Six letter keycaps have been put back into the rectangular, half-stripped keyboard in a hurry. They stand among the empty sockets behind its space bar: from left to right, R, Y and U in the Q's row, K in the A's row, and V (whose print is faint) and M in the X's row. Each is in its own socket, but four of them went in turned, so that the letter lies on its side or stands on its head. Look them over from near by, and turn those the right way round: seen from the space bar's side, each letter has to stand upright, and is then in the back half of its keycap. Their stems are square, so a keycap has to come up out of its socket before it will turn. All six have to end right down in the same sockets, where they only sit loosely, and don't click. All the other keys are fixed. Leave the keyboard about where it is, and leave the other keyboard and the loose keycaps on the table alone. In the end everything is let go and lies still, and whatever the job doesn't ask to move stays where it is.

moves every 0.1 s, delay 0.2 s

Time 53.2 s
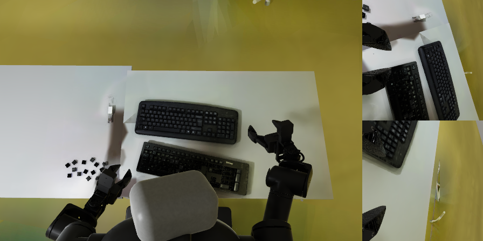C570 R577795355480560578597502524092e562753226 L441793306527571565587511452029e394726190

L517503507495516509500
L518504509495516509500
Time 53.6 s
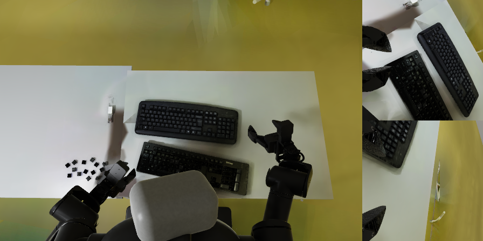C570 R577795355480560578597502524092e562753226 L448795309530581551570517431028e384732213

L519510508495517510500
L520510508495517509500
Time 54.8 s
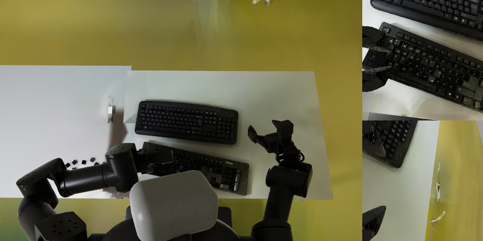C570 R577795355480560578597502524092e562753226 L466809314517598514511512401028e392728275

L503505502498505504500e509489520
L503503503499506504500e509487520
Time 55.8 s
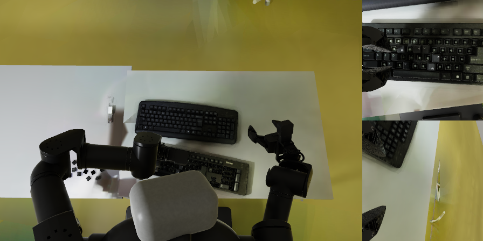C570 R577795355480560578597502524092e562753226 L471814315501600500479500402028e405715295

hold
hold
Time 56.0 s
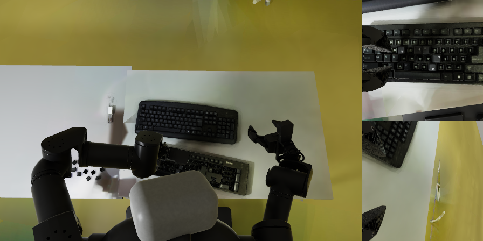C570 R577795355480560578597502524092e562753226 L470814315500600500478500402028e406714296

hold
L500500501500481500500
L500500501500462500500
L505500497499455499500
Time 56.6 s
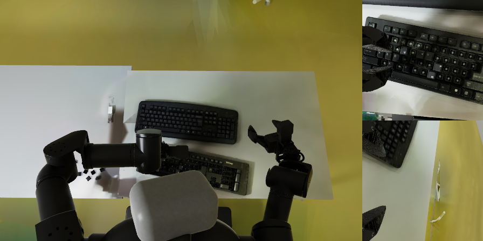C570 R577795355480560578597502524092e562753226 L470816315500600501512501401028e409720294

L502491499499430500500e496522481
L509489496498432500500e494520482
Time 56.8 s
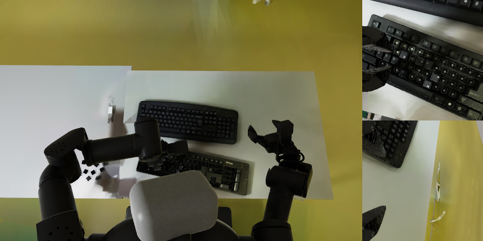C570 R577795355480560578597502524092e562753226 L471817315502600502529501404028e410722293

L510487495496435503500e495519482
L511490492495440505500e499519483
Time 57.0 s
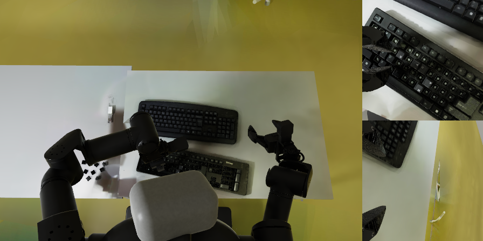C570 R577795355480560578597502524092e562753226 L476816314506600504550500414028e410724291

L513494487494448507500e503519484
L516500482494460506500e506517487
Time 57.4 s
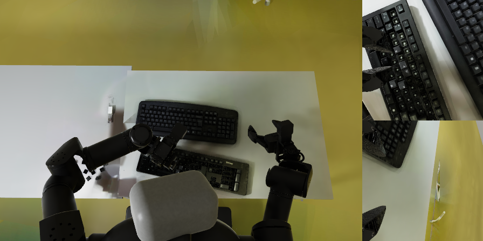C570 R577795355480560578597502524092e562753226 L481814312499600501589501455028e410729287

L516501491500489500500
L514501493500489500500e503500501
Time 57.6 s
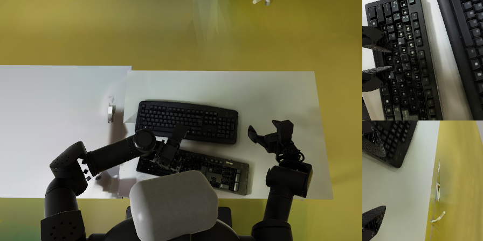C570 R577795355480560578597502524092e562753226 L485815309500600500593500464028e412732285

L513501493499490499500e501496505
L507501496500493500500
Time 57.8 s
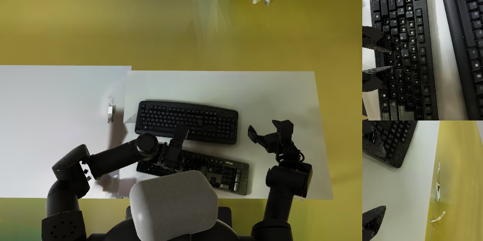C570 R577795355480560578597502524092e562753226 L489815308500600500597500474028e413732285

L505503497500497500500
L505505496
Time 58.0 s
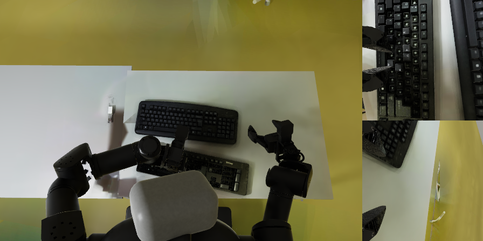C570 R577795355480560578597502524092e562753226 L490815308500600500598500478028e413732285

L505506497e503493508
L503506498e501490510
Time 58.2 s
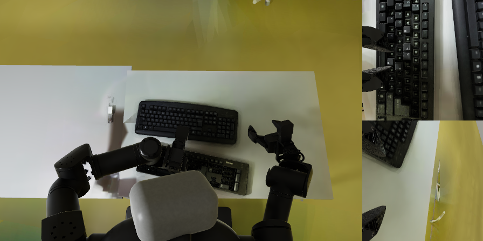C570 R577795355480560578597502524092e562753226 L491816307500600500598500478028e414732285

L499505501
L499503500
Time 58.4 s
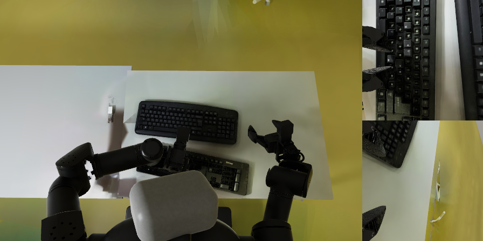C570 R577795355480560578597502524092e562753226 L492817307500600500598500478028e414731287

hold
hold
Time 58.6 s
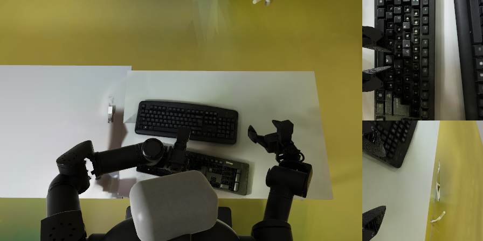C570 R577795355480560578597502524092e562753226 L491818307500600500598500478028e414730287

hold
L500501500500500500492
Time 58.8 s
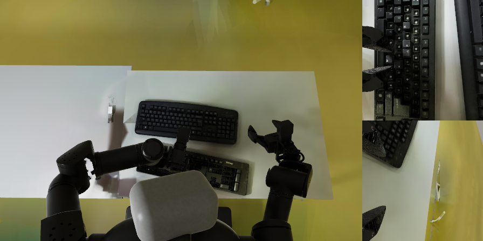C570 R577795355480560578597502524092e562753226 L492818307500600500598500478027e414730287

L501502500500500500492
L501501500500500500483
L500500499500500500485e500496504
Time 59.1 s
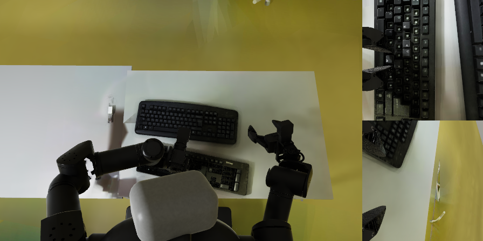C570 R577795355480560578597502524092e562753226 L492818307500600500598500478022e414730287

L500500500500500500487e499496503
L499500500500500500489
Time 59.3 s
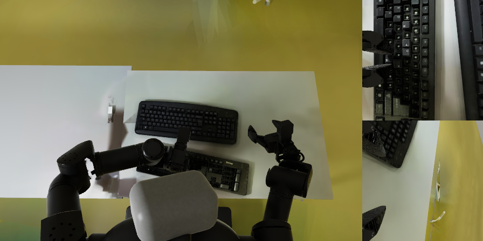C570 R577795355480560578597502524092e562753226 L492818307500600500598500478015e414730288

L499500499500500500494
L499500500500500500494
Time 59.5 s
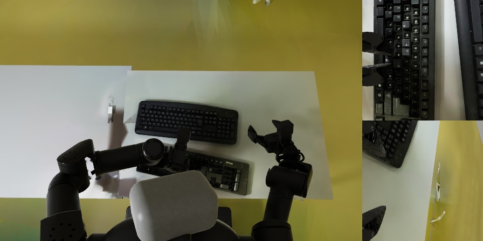C570 R577795355480560578597502524092e562753226 L492818307500600500598500478015e414729288

L500500500500500500494
hold
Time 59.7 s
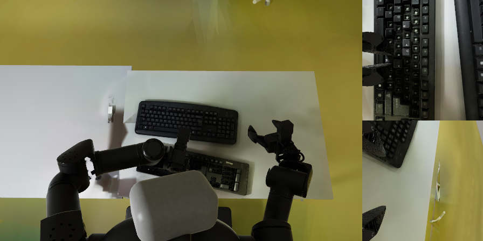C570 R577795355480560578597502524092e562753226 L492818307500600500598500478015e414729288

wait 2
L499499500
L499498500
L499495500
L500493500e497490508
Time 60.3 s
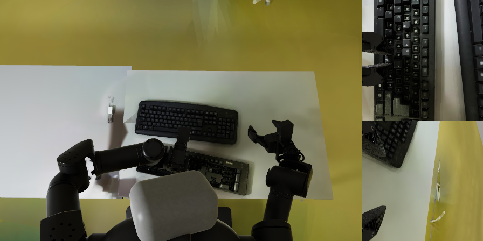C570 R577795355480560578597502524092e562753226 L492817306500600500598500478015e414729288

L500491500500508500490e500484514
L499491501500517500490
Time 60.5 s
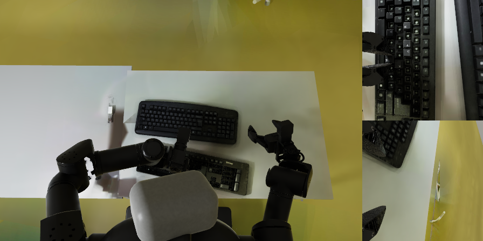C570 R577795355480560578597502524092e562753226 L492816306500600500598500479015e414728289

L500494501500535500490
L499498502501550500490
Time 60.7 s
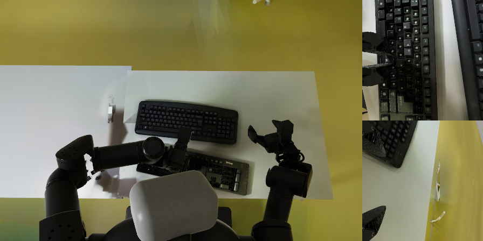C570 R577795355480560578597502524092e562753226 L492814306501600499591499459015e416723293

L498499504501554501490
L498499504501554502490
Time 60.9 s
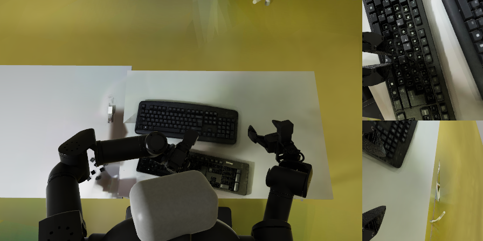C570 R577795355480560578597502524092e562753226 L492814306501600499569499428015e421718298

L500498503501554501490
L501497501500554500490
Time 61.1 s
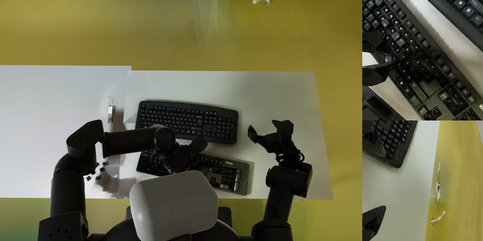C570 R577795355480560578597502524092e562753226 L492815307500600500536500407014e427714302

L500497499500557501490
L497497498501564502490e516442520
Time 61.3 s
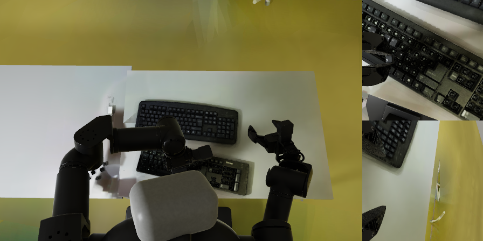C570 R577795355480560578597502524092e562753226 L493815307502600500506500400014e431708304

L492498497501570503490e514439517
L486499495501571504490e511444512
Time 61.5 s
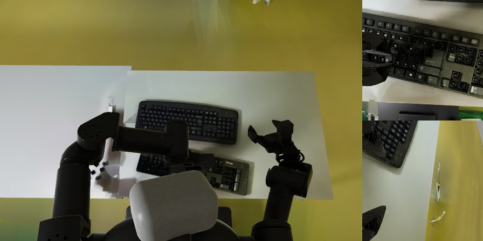C570 R577795355480560578597502524092e562753226 L495814308503600501479501402014e433702307

L482500495501569505490e508453507
L482502496501563505490
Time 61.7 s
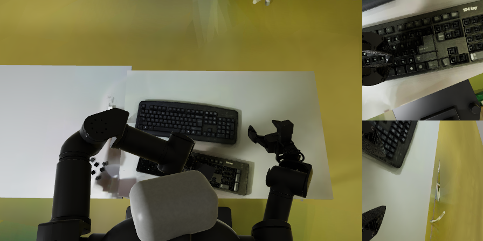C570 R577795355480560578597502524092e562753226 L496814307504600501437503423014e435692309

L485502500501556504490
L490501504501554503490e504487500
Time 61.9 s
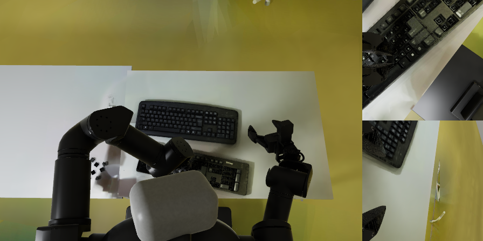C570 R577795355480560578597502524092e562753226 L494814306502600500408502461014e438684310

L492503506501539502490e494502500
L495506503500522501490
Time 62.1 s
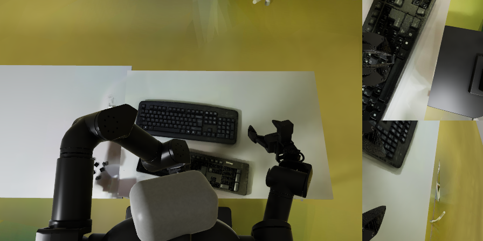C570 R577795355480560578597502524092e562753226 L493814306500600500400500503014e439681310

L499505500500510500490
L500503500e487513500
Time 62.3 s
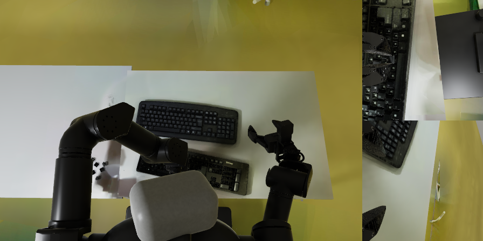C570 R577795355480560578597502524092e562753226 L492815306500600500402500520014e439681310

L499502500e481518500
L501503497
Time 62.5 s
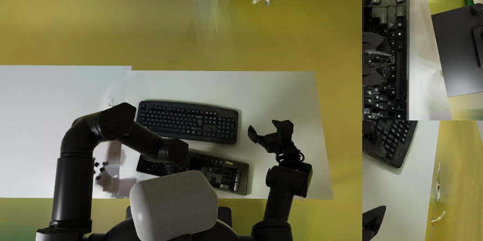C570 R577795355480560578597502524092e562753226 L491816307499600501403499523014e436684310

L502501499
Le495505500
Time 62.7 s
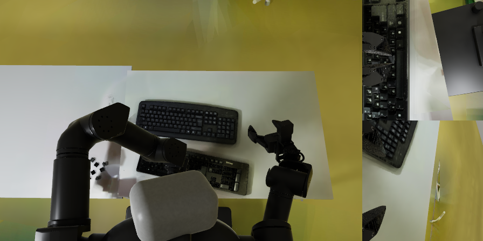C570 R577795355480560578597502524092e562753226 L492816306500600501402500522014e435685310

Le495505500
hold
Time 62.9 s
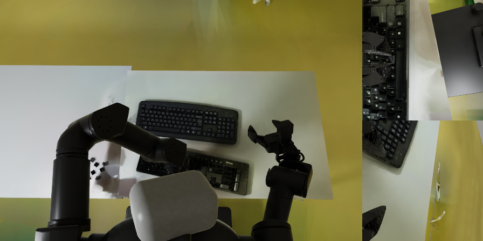C570 R577795355480560578597502524092e562753226 L492816307500600501402500522014e434686310

hold
hold
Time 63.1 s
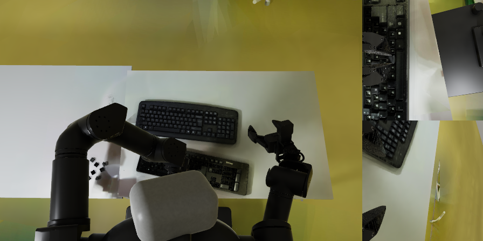C570 R577795355480560578597502524092e562753226 L492816306500600500402500522014e434687310

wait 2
L499501500
Le487513498
L500501500e484517497
L502502498
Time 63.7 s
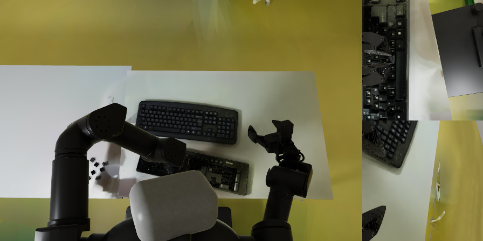C570 R577795355480560578597502524092e562753226 L491816307499600501403499523014e432688310

L502501499
L500502499e491512497
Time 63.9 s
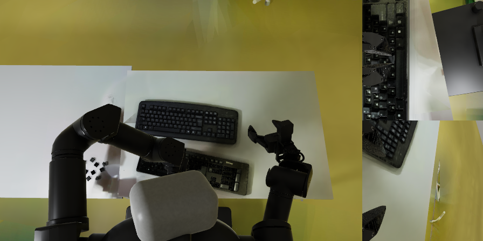C570 R577795355480560578597502524092e562753226 L492816307500600501402500522014e430691309

L500502500e489515496
L501502499
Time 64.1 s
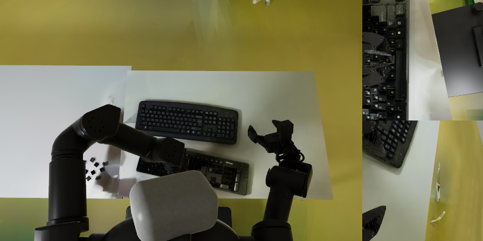C570 R577795355480560578597502524092e562753226 L492817307500600501403499523014e428692309

hold
hold
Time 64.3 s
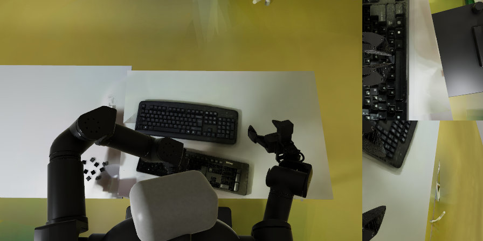C570 R577795355480560578597502524092e562753226 L492817307500600500402500522014e427694308

hold
hold
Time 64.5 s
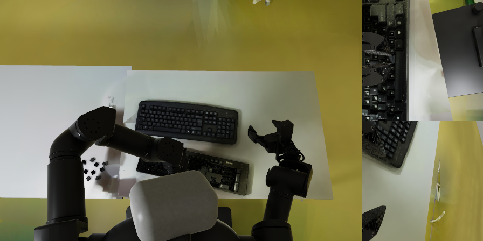C570 R577795355480560578597502524092e562753226 L492817307500600500402500522014e427695308

L500501500
L500502500
L500502500500500500514
L500501499500500500505e492510497
L500498499e490511496
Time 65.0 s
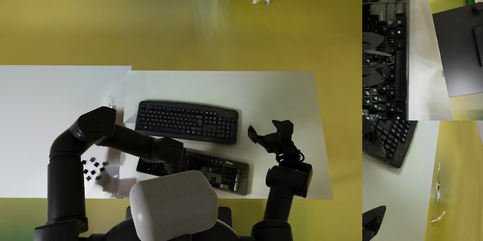C570 R577795355480560578597502524092e562753226 L492817307500600500402500521015e426696308

L501496498
L503492501500500499508
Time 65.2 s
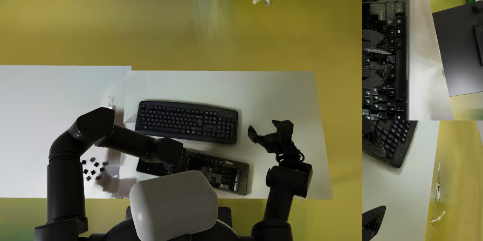C570 R577795355480560578597502524092e562753226 L491817307499600501402499522019e425697308

L503490502500500500508
L505493507500500500507
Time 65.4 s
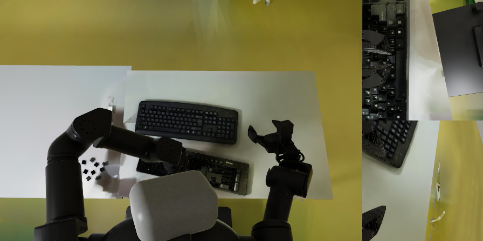C570 R577795355480560578597502524092e562753226 L492816307500600500402500522020e424697308

L508498508e500509498
L508501508e500513497
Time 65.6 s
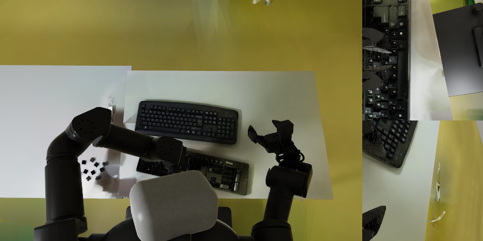C570 R577795355480560578597502524092e562753226 L492815308500600500402500522026e424697308

L507502505
L504504504
